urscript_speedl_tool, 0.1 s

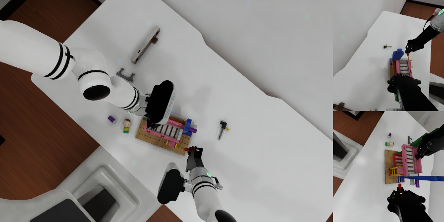R 82 735 -41, -4 91 41, 31 -38 87, 11. L -10 698 65, 38 92 -14, -34 0 -94, 7. Camera 843, 0 99 13, 100 0 0

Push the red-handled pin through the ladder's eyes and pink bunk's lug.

speedl(in_tool([0.000, 0.000, 0.000, 0.00, 0.00, 0.00]), a=5) # right
rq_move(255) # right
speedl(in_tool([0.000, 0.000, 0.000, 0.00, 0.00, 0.00]), a=5) # left
rq_move(255) # left
